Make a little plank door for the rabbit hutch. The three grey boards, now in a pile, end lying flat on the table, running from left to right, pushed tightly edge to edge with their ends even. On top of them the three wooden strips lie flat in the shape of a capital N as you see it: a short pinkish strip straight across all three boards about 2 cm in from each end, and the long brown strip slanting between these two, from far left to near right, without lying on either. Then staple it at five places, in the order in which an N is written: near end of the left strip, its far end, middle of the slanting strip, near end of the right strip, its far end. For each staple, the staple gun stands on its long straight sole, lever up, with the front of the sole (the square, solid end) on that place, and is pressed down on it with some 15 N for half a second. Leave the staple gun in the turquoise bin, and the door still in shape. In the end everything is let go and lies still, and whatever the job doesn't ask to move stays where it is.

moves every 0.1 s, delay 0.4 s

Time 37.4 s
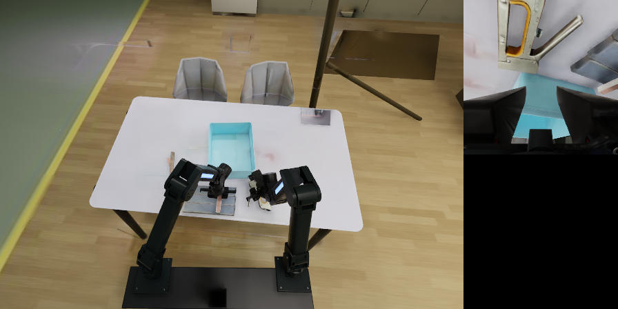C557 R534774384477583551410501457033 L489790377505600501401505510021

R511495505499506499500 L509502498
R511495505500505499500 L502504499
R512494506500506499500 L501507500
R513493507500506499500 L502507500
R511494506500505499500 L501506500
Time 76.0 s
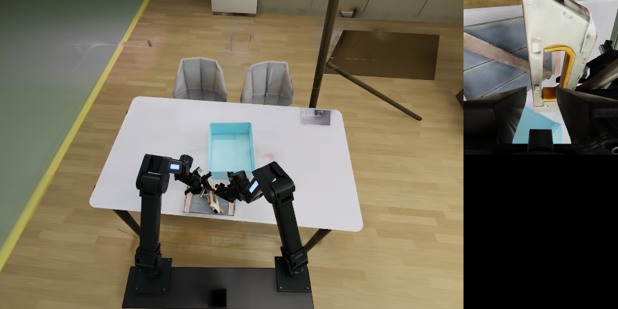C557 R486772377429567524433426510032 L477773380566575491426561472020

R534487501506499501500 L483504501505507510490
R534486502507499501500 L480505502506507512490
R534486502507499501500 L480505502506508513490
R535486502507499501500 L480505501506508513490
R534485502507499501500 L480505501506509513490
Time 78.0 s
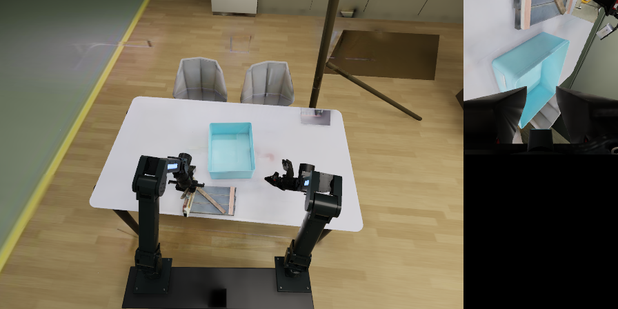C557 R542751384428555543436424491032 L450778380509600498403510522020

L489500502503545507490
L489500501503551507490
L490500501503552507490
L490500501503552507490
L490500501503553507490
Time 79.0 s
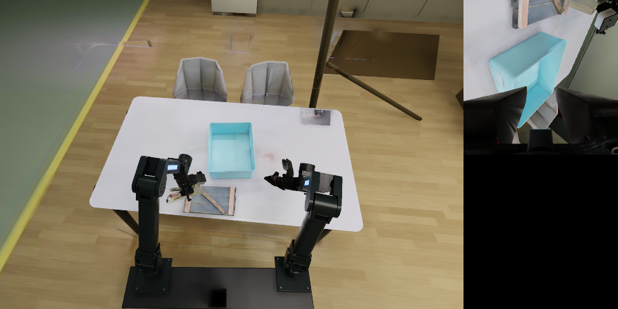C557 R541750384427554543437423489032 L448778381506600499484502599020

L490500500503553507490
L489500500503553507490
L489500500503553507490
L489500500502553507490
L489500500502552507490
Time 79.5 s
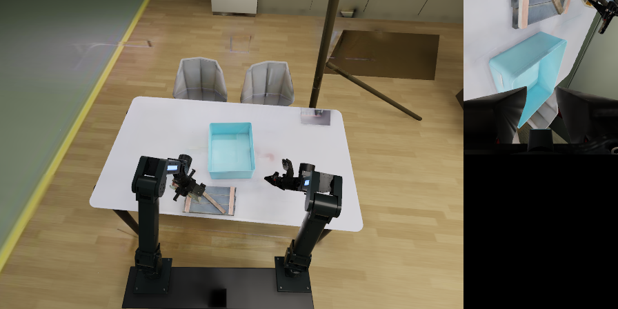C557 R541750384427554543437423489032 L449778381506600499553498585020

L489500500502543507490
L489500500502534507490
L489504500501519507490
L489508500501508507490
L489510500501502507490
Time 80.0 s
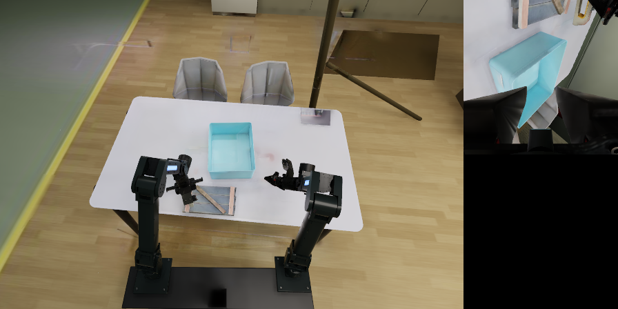C557 R541750384427554543437423489032 L449778381505600499597495522020

L489508499501501507490
L488507498501501507490
L488509498500501507490
L488510498500501507490
L488509499500501507490
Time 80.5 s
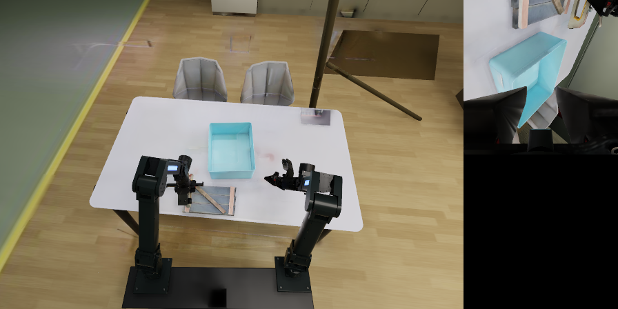C557 R541750384427554543437423489032 L449780381506600500600495500020

L489506500501500507490
L489504499501500507490
L488502499500500507490
L488502498500500507490
L488502498500500507490
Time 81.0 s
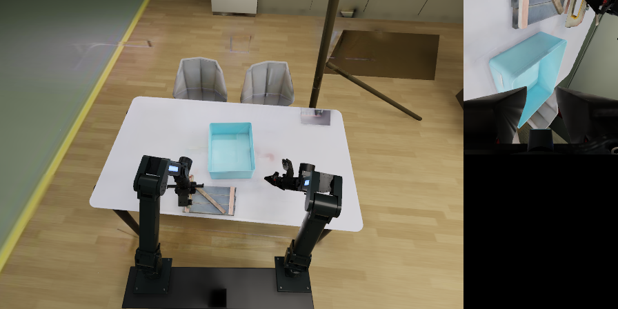C557 R541750384427554543437423489032 L449783381505600500600495499020

L488502498500500507490
L490502498500500506490
L494501498500500504490
L497501499
hold
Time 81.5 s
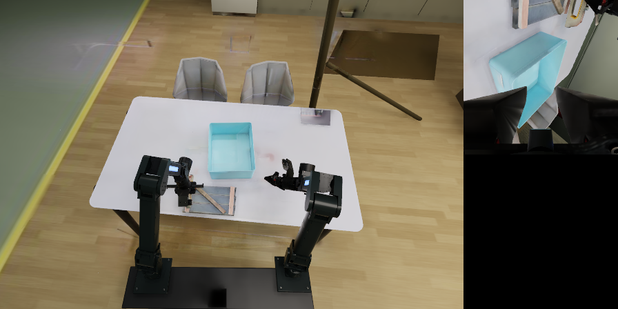C557 R541750384427554543437423489032 L448783381503600501600497499020

hold
hold
hold
hold
hold
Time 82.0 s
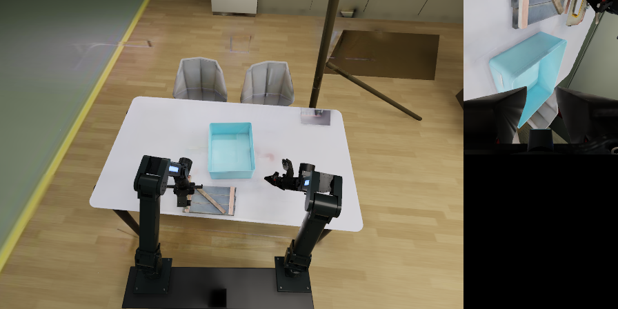C557 R541750384427554543437423489032 L446784381499600501600501499020

L501503501500500498490
L501506502499499496490
L501508500499499497490
L501507499
L501506499
L501507498499500499490
L500509496
L500511495498500499490
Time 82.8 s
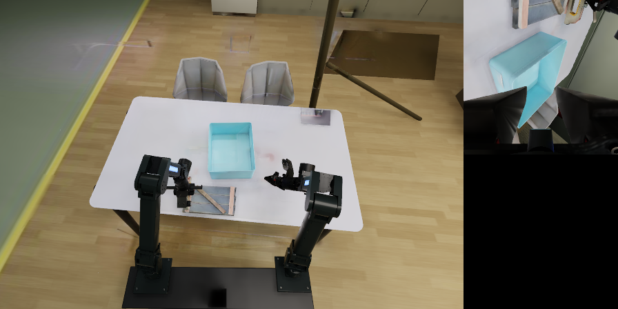C557 R541750384427554543437423489032 L446786380501600499600499500020

L500511495
L500510495
L500510495
L500510495
L500510495
L500510495
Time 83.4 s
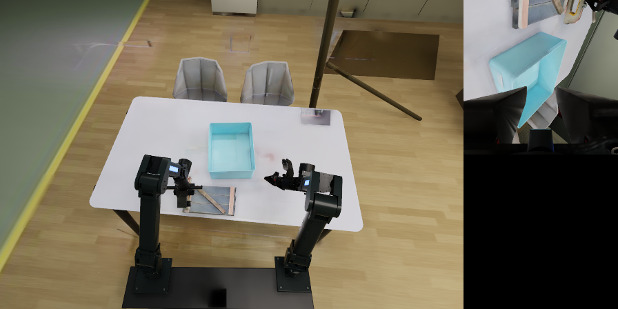C557 R541750384427554543437423489032 L446786380501600499600499500020

L500510495
L500510495
L500510495
L500510495
L500510495
L500510495
L500510495
L500510495
L500510495
L500510495
L501501500500500499490
L502492504502500499490
L501483503501501500490
L499475503501502502490
L499481502500492502490
L500492501500482501490
L500498500500465500490
L500498501500454499490
L500498501501447499490
L500498501501445499490
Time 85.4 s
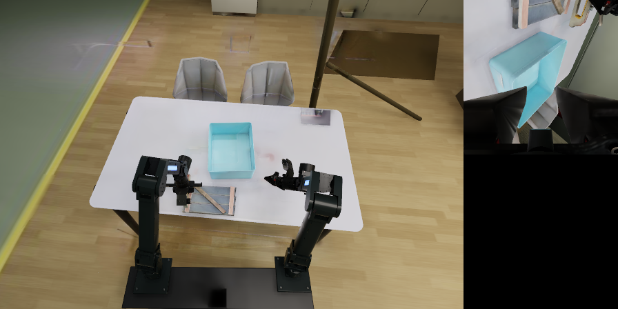C557 R541750384427554543437423489032 L446780381499600500600501508020

L500498502501445499490
L501498502501445499490
L501498502501445499490
L501498502501445499490
L501498502501445499490
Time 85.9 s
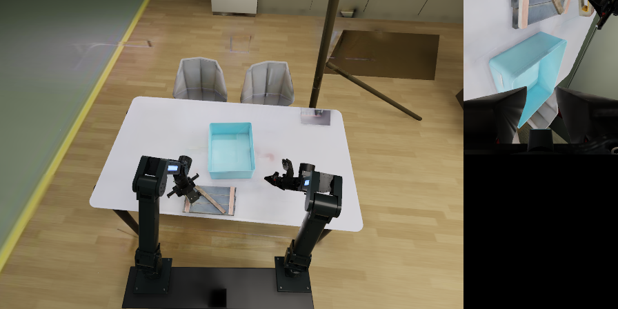C557 R541750384427554543437423489032 L445780381499600499572501570020

L501498503501445499490
L502498503501445499490
L502498504501445499490
L501499503501445499490
L501499503501445499490
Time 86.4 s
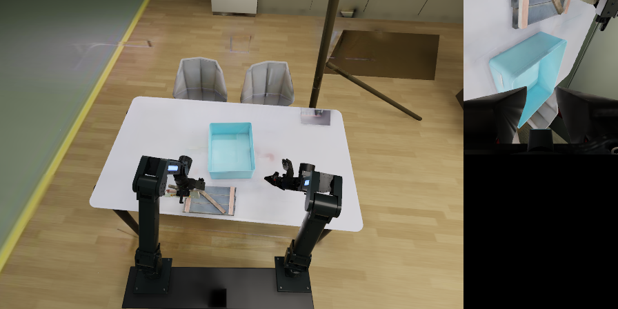C557 R541750384427554543437423489032 L445780380499600499495501600020

L501499503502445499490
L501499503502445499490
L500499504502454499490
L500499504502464499490
L500502504502480500490
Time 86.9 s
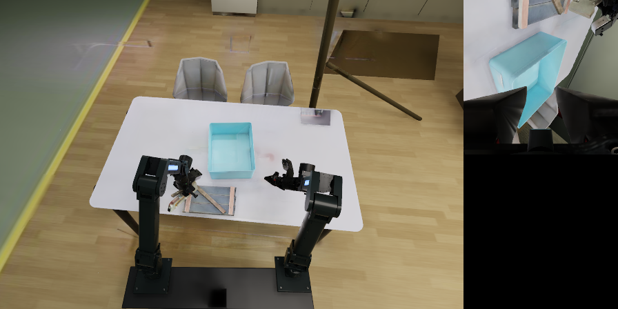C557 R541750384427554543437423489032 L445780380499600499417499556020

L500506504501491500490
L500508503501497501490
L501507503
L501506506
L501505506502500501490
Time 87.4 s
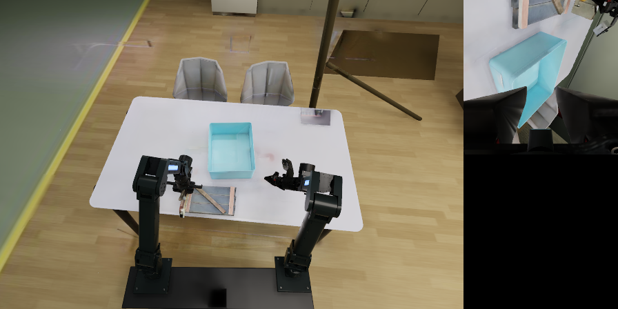C557 R541750384427554543437423489032 L446780380499600500401499513020

L500503505
L500500505
L500499505
L500499505
L500499505
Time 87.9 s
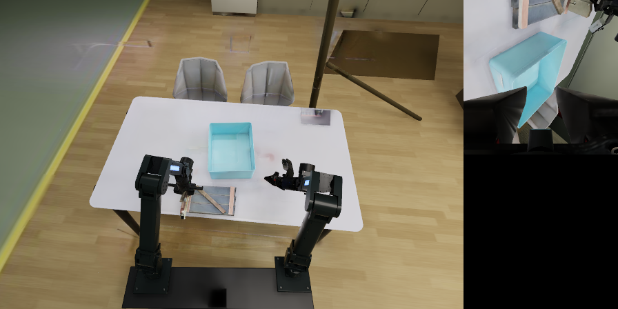C557 R541750384427554543437423489032 L446784380497600498401498512020

L500499505
L500499504
L500499502
hold
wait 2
L501503501499500499490
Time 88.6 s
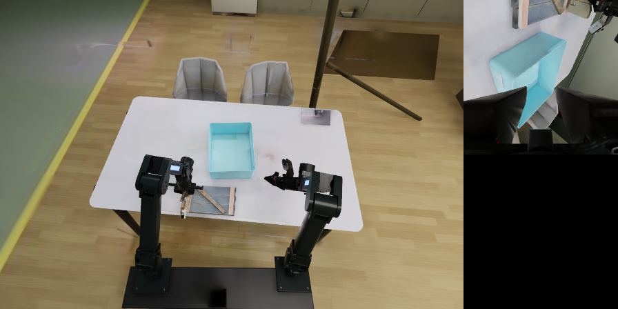C557 R541750384427554543437423489032 L446784381497600500401497511020

L501507501498500497490
L501509498497500497490
L500509495497500498490
L501507495
L501509493497501499490
L501511492497501499490
L500513491497501499490
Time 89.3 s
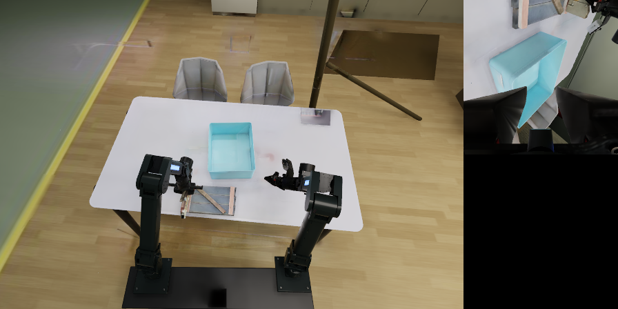C557 R541750384427554543437423489032 L445786381498600499401498510020

L500513491497501499490
L501512492497501499490
L501512492497501499490
L500512492
L500512492
L501512492
L500512492
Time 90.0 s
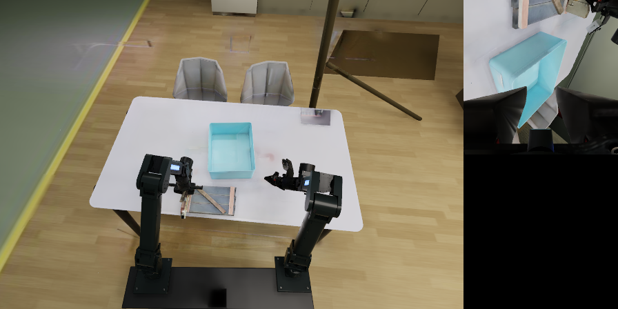C557 R541750384427554543437423489032 L445786381498600498401498510020

L500512492
L501512492
L500512492
L500512492
L501512492
L500512492
L500512492
L501512492
L500512492
L501501496499501499490
L502490500500501499490
L510484502500507499490
L517478505500513499490
L525485509501519499490
L527494510501522499490
L527499509500523499490
L525501507499522499490
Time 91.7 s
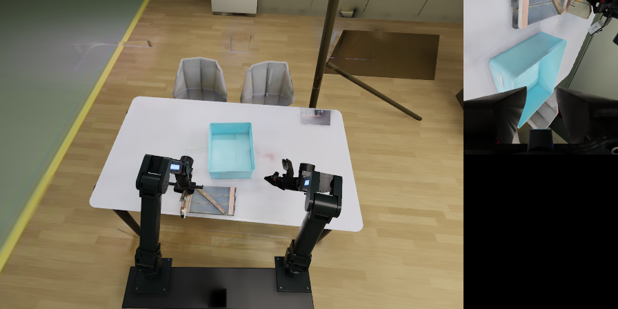C557 R541750384427554543437423489032 L447783382498600498401498515020

L517501503499515500490
L514501503500513500490
L513501503499513500490
L514500505500513500490
L511500503500509499490
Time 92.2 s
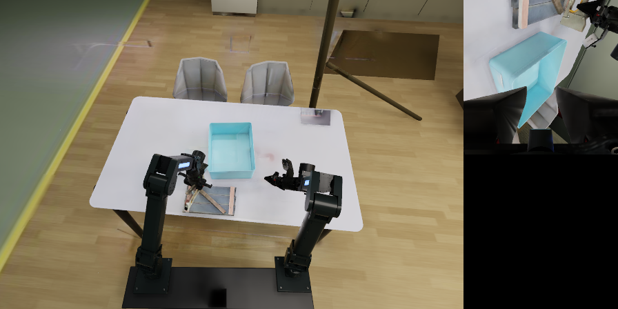C557 R541750384427554543437423489032 L460780388500600501411499546020

L505501501499514500490
L501501499499519500490
L501501499499532500490
L501500499499542500490
L501500499499548501490
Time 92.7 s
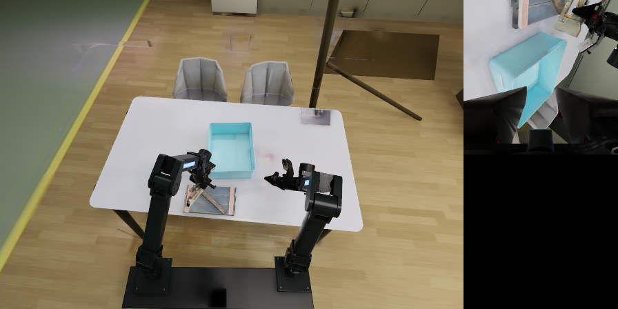C557 R541750384427554543437423489032 L464780390500600501421499561020

L501501499500549501490
L501500499500550500490
L502501499499550500490
L501500498499550500490
L501500498499549500490
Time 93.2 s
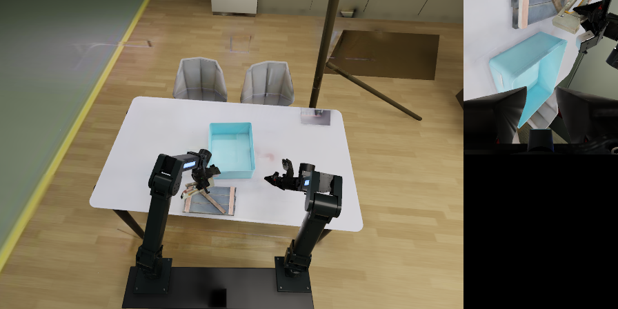C557 R541750384427554543437423489032 L464780390499600501462499592020

L501500498499549500490
L502500498499549500490
L501500498499541500490
L501499498499533500490
L501503498500519500490
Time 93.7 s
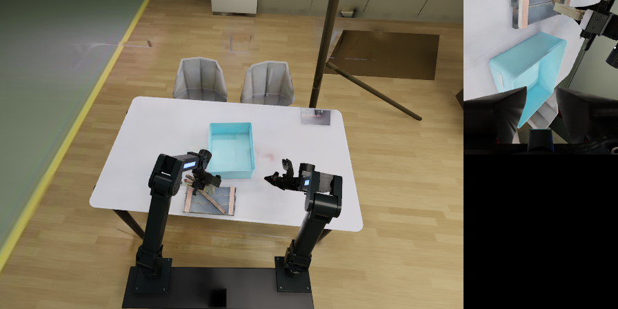C557 R541750384427554543437423489032 L464780390499600501535500594020

L501506498500508500490
L501508498
L501509497500502501490
L501510496
L501508497500501501490
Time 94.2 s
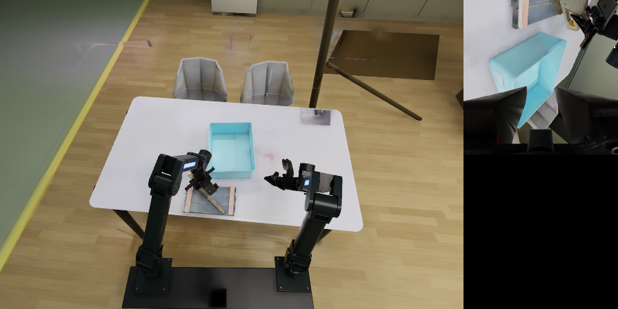C557 R541750384427554543437423489032 L464781390499600501575500566020

L501505497
L501503497
L500503497
L500502497
L500502496
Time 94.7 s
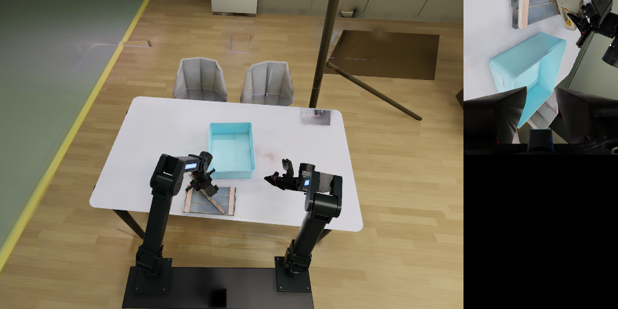C557 R541750384427554543437423489032 L464784391497600503576500565020

L500502497
L501501498
hold
hold
hold
hold
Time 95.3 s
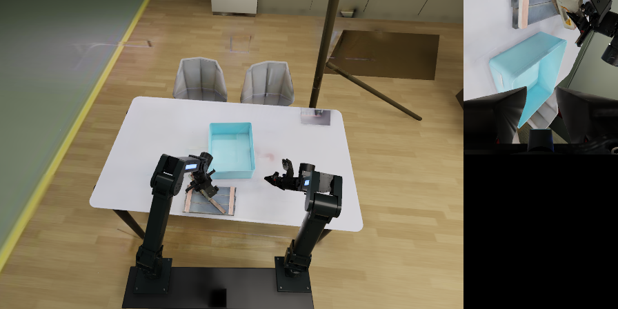C557 R541750384427554543437423489032 L464784390497600503576501565020

L501502500
L501505501
L500508500
L500508499
L499507498500500499490
L499509497
L499511496498500500490
L499513495
L498513494
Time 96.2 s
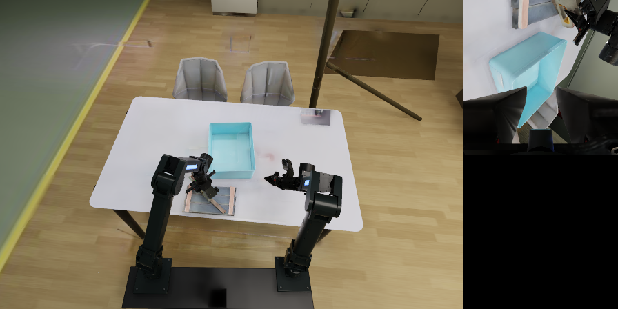C557 R541750384427554543437423489032 L464786389497600502576501565020

L499513495
L499512495
L499512495
L499512495
L499512495
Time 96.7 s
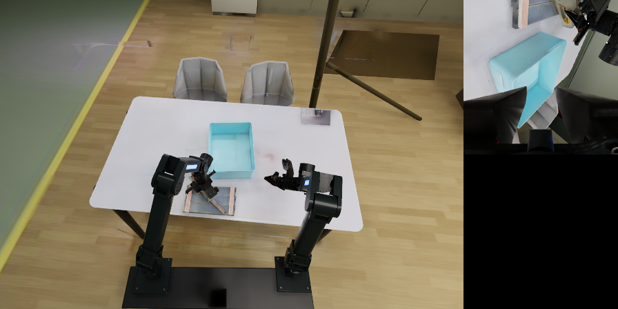C557 R541750384427554543437423489032 L464786389497600501576501565020

L498512495
L499512495
L499512495
L499512495
L498512495
L499512495
L499512495
L498512495
L498512495
L499512495
L500503499500500499490
L501494503502500499490
L511485495501503499490
L520476487501506499490
L529480481500508499490
L532491478500509500490
L529499477500509500490
L528499480500511501490
L532497486501514500490
L525496492502512500490
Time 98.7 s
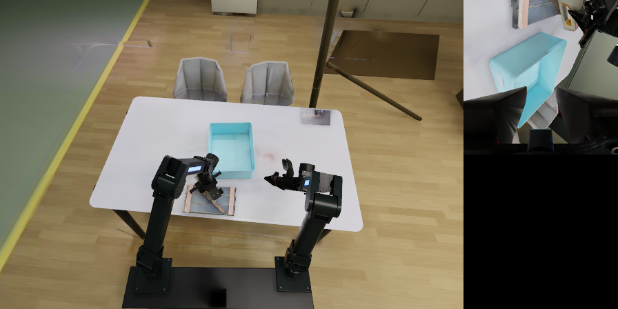C557 R541750384427554543437423489032 L475780384499600503582500557020

L522498496502514500490
L520500498501517501490
L523499500501520501490
L522499501501521501490
L512499501500513501490
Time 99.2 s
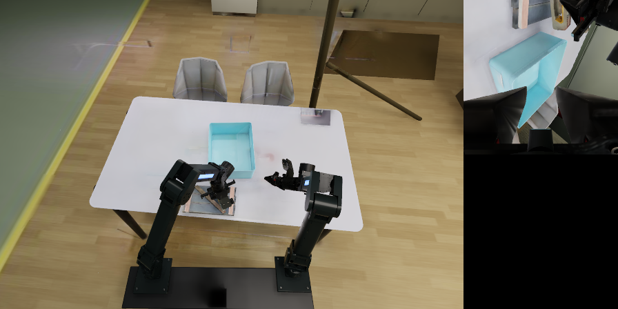C557 R541750384427554543437423489032 L487780376499600502591500542020

L509500502500512501490
L509501502500513501490
L512501501501513501490
L508500501501509500490
L504503501501506500490
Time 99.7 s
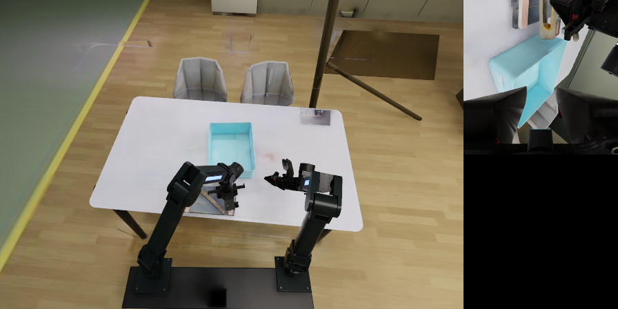C557 R541750384427554543437423489032 L496780376500600503598500517020

L502506503500504501490
L503507503501503501490
L503506503501503500490
L503506502501504500490
L503505503501503500490
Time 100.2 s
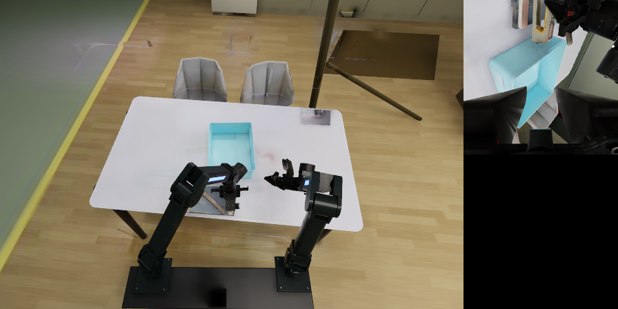C557 R541750384427554543437423489032 L500781376500600502600500503020

L502502502
L502500502
L501499503
L501499503
L501499502
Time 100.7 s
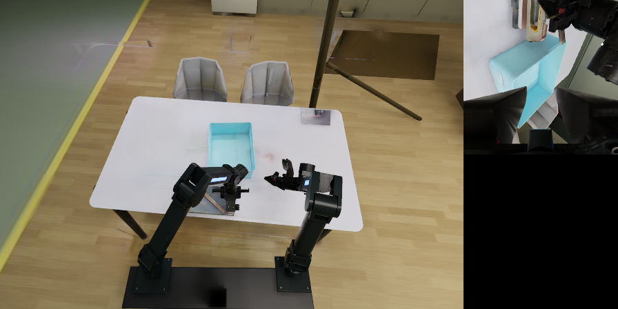C557 R541750384427554543437423489032 L501784376499600502600501499020

L500500502
hold
L500502503
L501504505
L499507503
L497508500
L496508498499500501490
L496509496
L495511495498500502490
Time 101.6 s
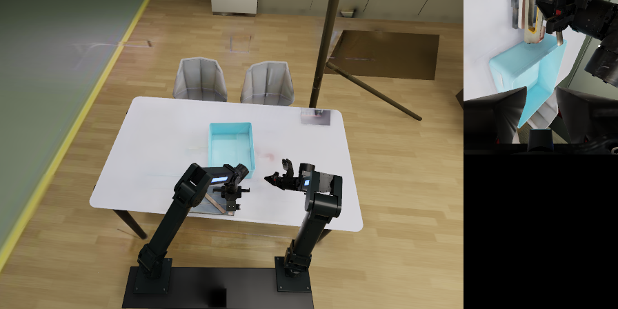C557 R541750384427554543437423489032 L502785378500600503600500499020

L494513494
L494514494498500502490
L494513494
L494513494
L494513494
L494513494
